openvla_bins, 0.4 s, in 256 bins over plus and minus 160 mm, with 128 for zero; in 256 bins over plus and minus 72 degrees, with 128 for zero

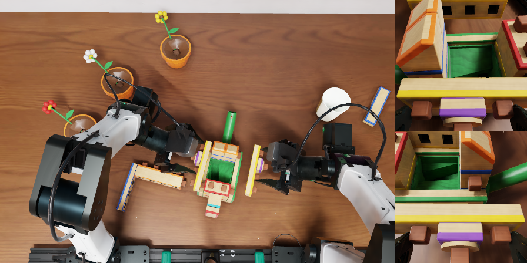R 167 87 830, -79 1 61, 23 -92 32, 77. L -7 65 842, 82 39 42, -27 91 -33, 77. Camera 901, 0 -34 -94

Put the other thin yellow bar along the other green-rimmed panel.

119 128 133 129 127 127 103 128 128 128 128 128 128 102
